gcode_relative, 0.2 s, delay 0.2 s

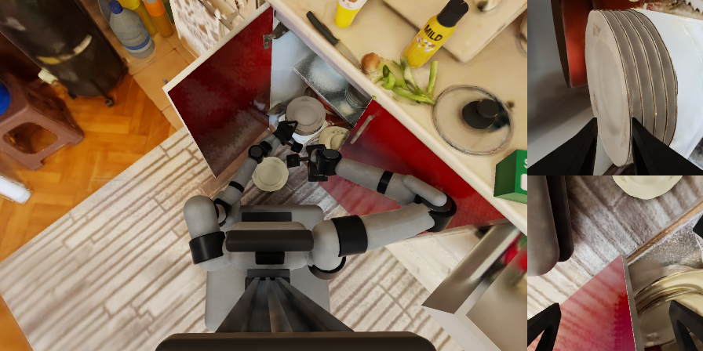R 305 -170 329, 0 0 -100, 100 4 0, 89. L 550 -113 201, 67 -65 -35, -26 23 -94, 27. Camera -42 13 1354, 29 1 -96, 2 -100 0

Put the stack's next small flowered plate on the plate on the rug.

T2 G91 G1 X2.0 Y-1.9 Z-0.1 A0.0 B0.0 C0.0 S28.5
